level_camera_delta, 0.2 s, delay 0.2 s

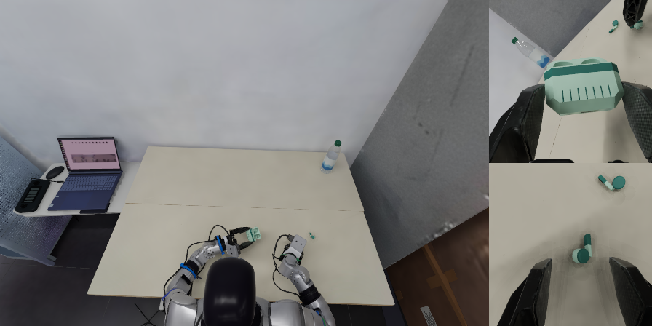R 235 975 348, 38 68 62, 85 0 -53, 42. L 39 925 383, 94 1 34, 21 76 -62, 54. Camera 1008, 1 76 65, 100 -2 0

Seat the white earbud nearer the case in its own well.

R503501498500502498499 L500500500500500500459
